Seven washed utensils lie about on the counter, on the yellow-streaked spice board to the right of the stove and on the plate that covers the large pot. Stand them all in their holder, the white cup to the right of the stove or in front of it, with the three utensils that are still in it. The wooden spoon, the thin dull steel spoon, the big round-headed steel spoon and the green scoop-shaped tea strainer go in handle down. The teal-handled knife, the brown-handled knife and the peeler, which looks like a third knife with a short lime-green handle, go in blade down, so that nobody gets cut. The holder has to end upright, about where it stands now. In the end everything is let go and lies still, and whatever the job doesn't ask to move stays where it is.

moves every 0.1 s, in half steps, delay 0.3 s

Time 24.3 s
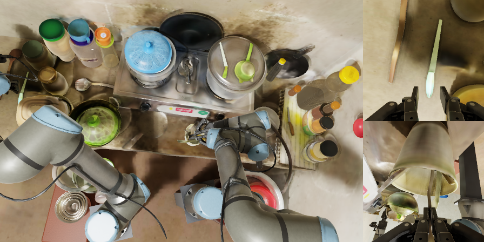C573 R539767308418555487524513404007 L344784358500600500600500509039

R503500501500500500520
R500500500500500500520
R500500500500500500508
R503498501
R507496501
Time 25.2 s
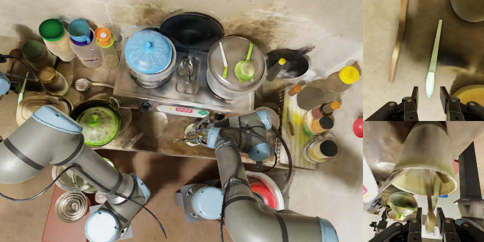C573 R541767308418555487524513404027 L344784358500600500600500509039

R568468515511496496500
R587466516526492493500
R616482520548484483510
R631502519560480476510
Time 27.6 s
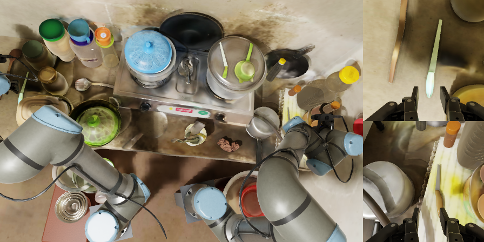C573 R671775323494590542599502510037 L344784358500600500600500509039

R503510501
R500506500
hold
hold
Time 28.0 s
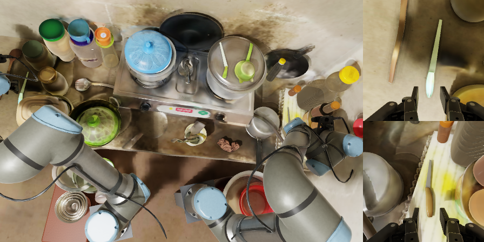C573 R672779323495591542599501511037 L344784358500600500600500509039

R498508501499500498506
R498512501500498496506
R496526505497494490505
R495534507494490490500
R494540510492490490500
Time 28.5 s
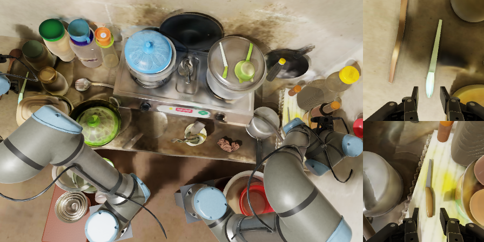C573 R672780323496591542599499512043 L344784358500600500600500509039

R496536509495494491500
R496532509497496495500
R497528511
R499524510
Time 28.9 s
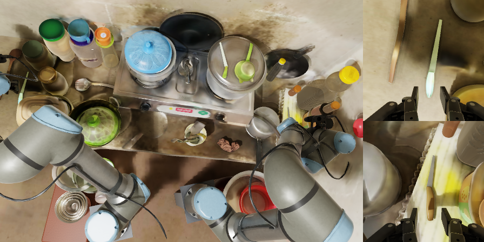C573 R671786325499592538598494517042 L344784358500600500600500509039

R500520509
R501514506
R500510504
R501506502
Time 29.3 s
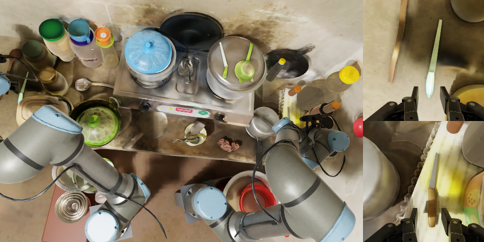C573 R671791326500593538598493518042 L344784358500600500600500509039

hold
hold
hold
hold
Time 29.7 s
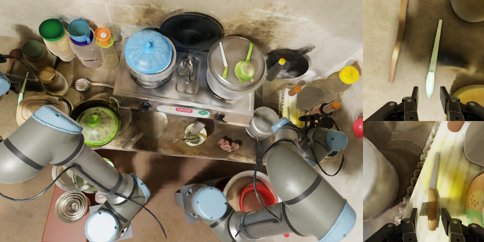C573 R671792327499593538598493518042 L344784358500600500600500509039

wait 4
R500502500
hold
hold
hold
R500502500
hold
R500504500
hold
hold
hold
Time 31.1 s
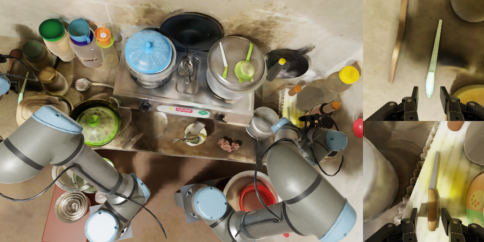C573 R671792327499593538598493518042 L344784358500600500600500509039

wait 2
R500498500500500500460
R500498500500500500460
R500498500500500500460
R500500500500500500477
R500500500500500500486
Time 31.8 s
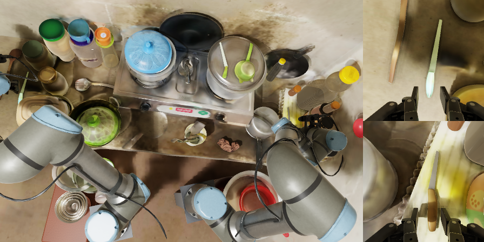C573 R671792327499593538598493518019 L344784358500600500600500509039

R500500500500500500486
R500500500500500500486
hold
R500496500
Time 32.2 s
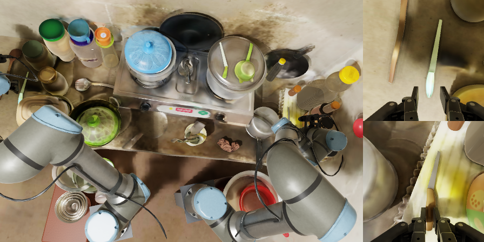C573 R671792327499593538598493518015 L344784358500600500600500509039

R500492500
R500482500
R501474502
R497460499501502502490
R494452497
R471434493500510509490
R451426490499516514490
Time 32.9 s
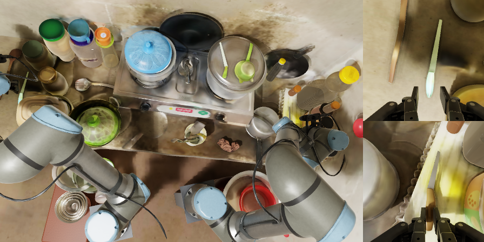C573 R671789327499593538598494517015 L344784358500600500600500509039

R413420484497528524490
R390424479495534528490
R371430473492540534490
R369436470490542535490
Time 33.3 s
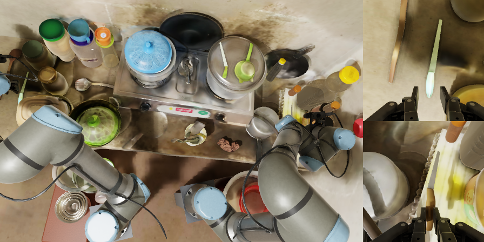C573 R663776325495593537600502508015 L344784358500600500600500509039

R365446463488546536490
R366450460485548536490
R366452456484550537490
R367450455481550536490
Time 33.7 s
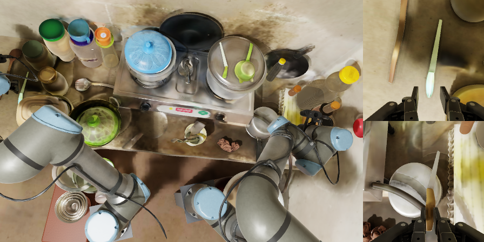C573 R636763318483593534594526477015 L344784358500600500600500509039

R363452459480550534490
R362454466477550533490
R359462480475544532490
R355468489472538532490
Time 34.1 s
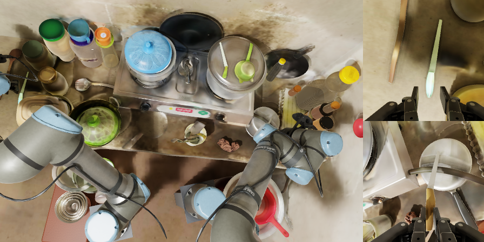C573 R615755311474592530577539449015 L344784358500600500600500509039

R352478502471528530490
R351484507470522528490
R353486511468516525490
R350486510467512523490
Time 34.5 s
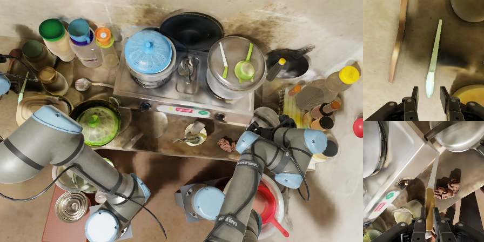C573 R585749308461590521551540424015 L344784358500600500600500509039

R351482507465510519490
R352478505464510518490
R364474502467510514490
R376472500470510512490
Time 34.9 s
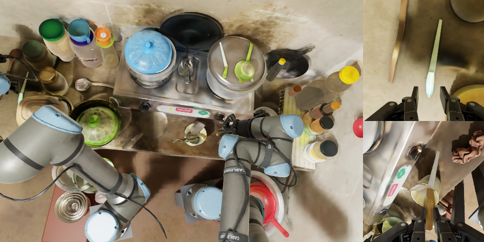C573 R562746310451587508541531414015 L344784358500600500600500509039

R408478499477506508490
R431484495482504505490
R460490497490502503490
R473492497492502502490
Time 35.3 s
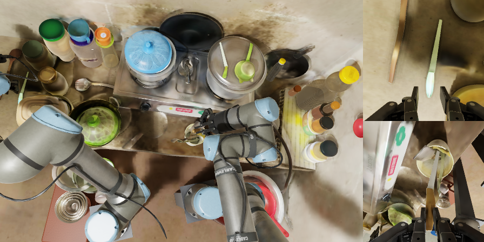C573 R538742310444583494533515407015 L344784358500600500600500509039

R488496500
R494498501
hold
hold
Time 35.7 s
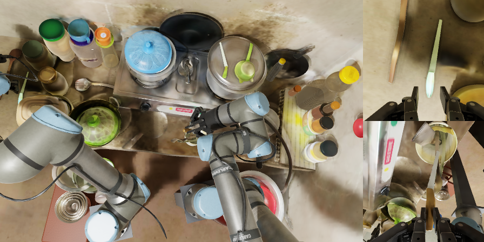C573 R534740309443582491532511406015 L344784358500600500600500509039

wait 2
R502502499502500503490
R505508497502500508490
R501504490503498517490
R493496488501496522490
R486508483500494525490
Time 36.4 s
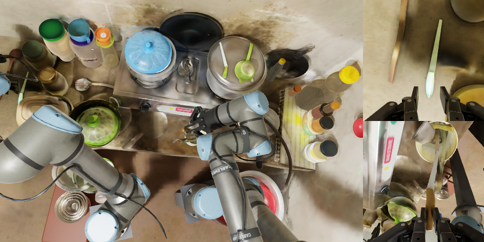C573 R534741309442581491532513406015 L344784358500600500600500509039

R486526483497494524490
R497544490497496515490
R510548501498498508490
R517546506
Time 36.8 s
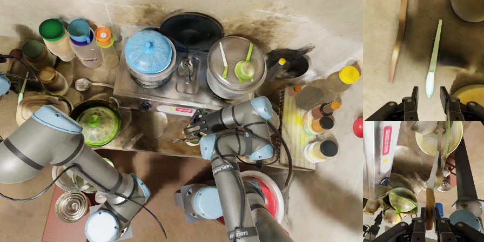C573 R532743307430570489533518407015 L344784358500600500600500509039

R516540505
R511528503
R511524503
R508516502
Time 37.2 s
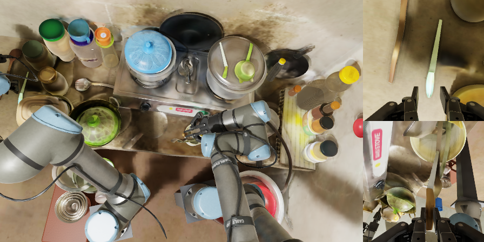C573 R534751307428569488533518407015 L344784358500600500600500509039

R505512502
R502508499
R502504499
hold
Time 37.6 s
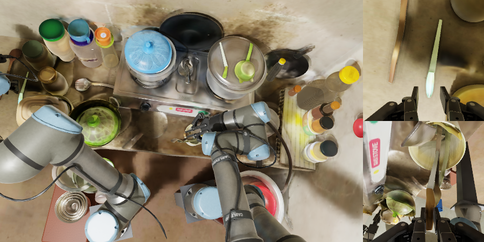C573 R535753308428569488533518407015 L344784358500600500600500509039

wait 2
R503506501
R505512502
R505516502
R505516502
R505516502
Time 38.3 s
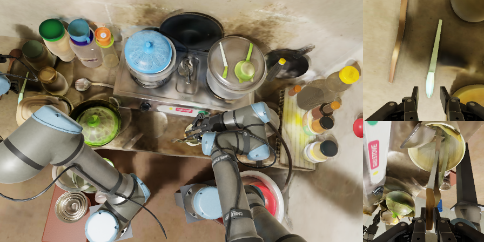C573 R536754308428569488533518407015 L344784358500600500600500509039

R506516503
R505516502
R505516502
R507516501
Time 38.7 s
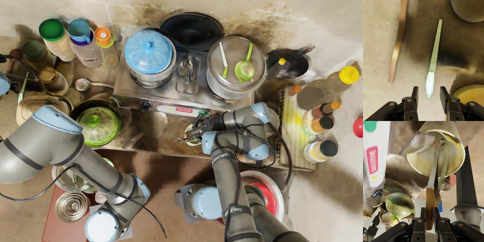C573 R537757308428569488533518407015 L344784358500600500600500509039

R508516502
R505516502
R505516502
R505516502
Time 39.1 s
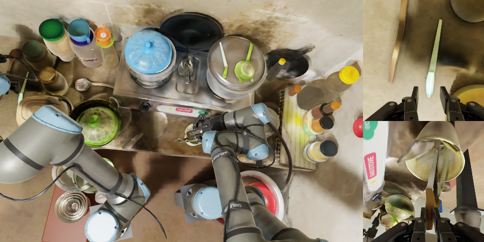C573 R538760309428569488533518407015 L344784358500600500600500509039

R508516502
R505516502
R505516502
R505516502
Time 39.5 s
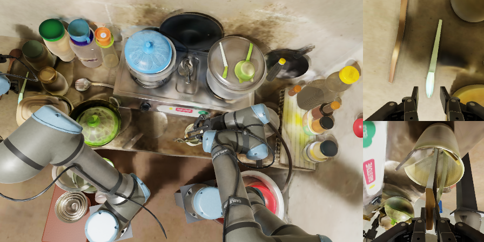C573 R539762309428569488533518407015 L344784358500600500600500509039

R506516503
R505516502
R505516502
R507516501
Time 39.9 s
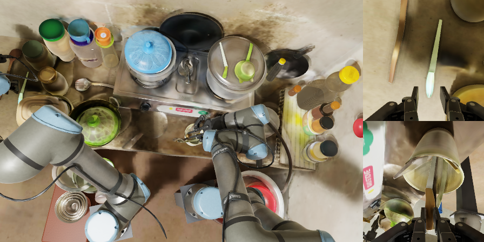C573 R540765310428569488533518407015 L344784358500600500600500509039

R508516502
R505510502
R500506500
hold
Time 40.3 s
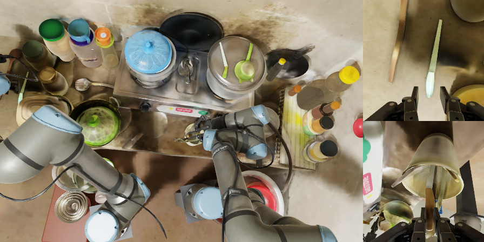C573 R541768310428569488533518407014 L344784358500600500600500509039

hold
hold
hold
R502500499500500500520
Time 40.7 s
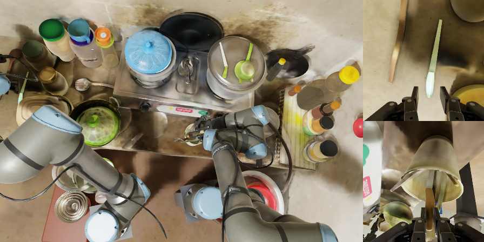C573 R541768310428569488533518407014 L344784358500600500600500509039

R502498499500500500520
R500500500500500500520
R498500501502500499510
R504498503
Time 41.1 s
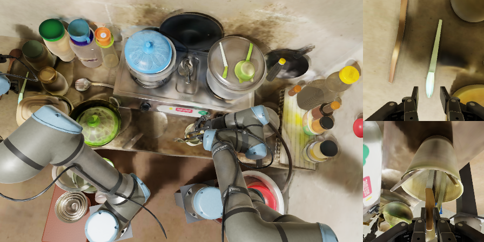C573 R541769310428569488533518407025 L344784358500600500600500509039

R507496501
R516492505
R522490506
R535482510
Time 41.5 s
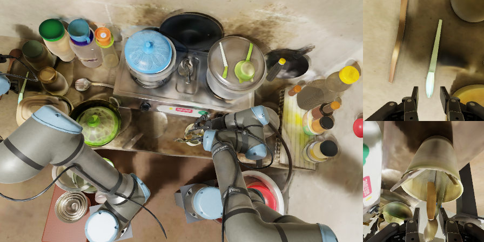C573 R542768310429569488533518407034 L344784358500600500600500509039

R543476511
R550450509510496492500
R552430508519492485500
R539422517540482469500
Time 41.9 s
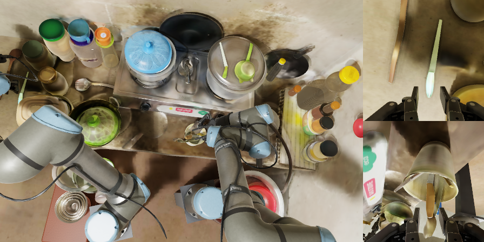C573 R547765312429569488533518407034 L344784358500600500600500509039

R527430528554476457500
R519426551560468448500
R524414569559468449500
R526408584556464448500
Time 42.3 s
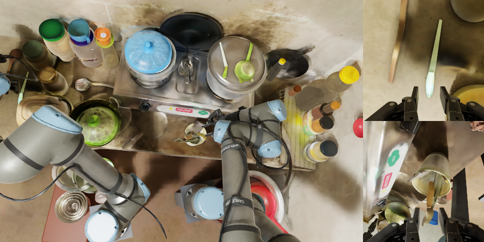C573 R554753314442581498546530416034 L344784358500600500600500509039

R528410587555464447500
R527406590550462442500
R527402590549464443500
R526390588549466443500
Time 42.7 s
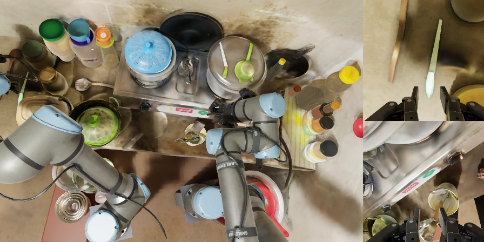C573 R560736330473594523576535445034 L344784358500600500600500509039

R524386585547468444500
R520390578543474449500
R518402570539478455500
R515444556530486467500
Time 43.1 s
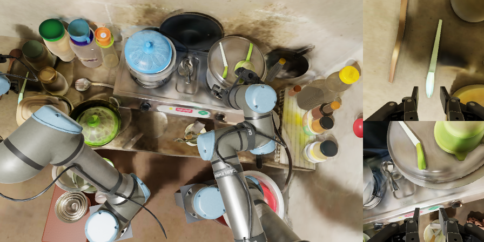C573 R564719344496589545593519469034 L344784358500600500600500509039

R512480546521490477500
R507510528510496490500
R504514516
R502510503
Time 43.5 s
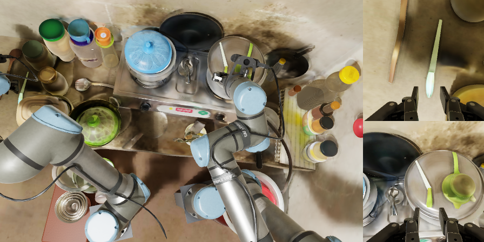C573 R567707356511577563598501482034 L344784358500600500600500509039

R500504500
R500500500
hold
R500504504
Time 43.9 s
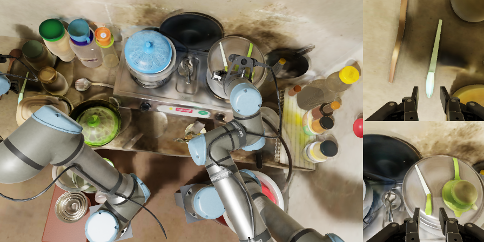C573 R567709357511576564598500483034 L344784358500600500600500509039

R500508509500502500500
R504522520500506500500
R508530527500508500500
R510534531500508500500
R508530527500506500500
R506526524
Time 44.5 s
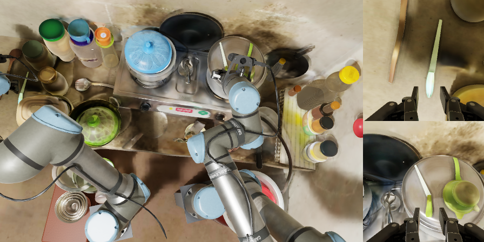C573 R568713361513576564598501479034 L344784358500600500600500509039

R506524519
R504520516
R503520514
R501514511
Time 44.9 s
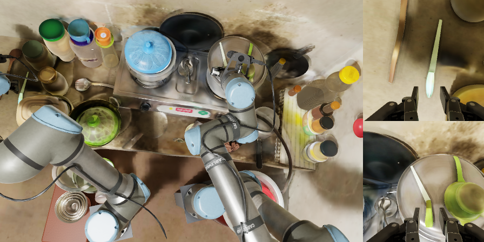C573 R569717365514576563597501477034 L344784358500600500600500509039

R502510508
R502504503
hold
hold
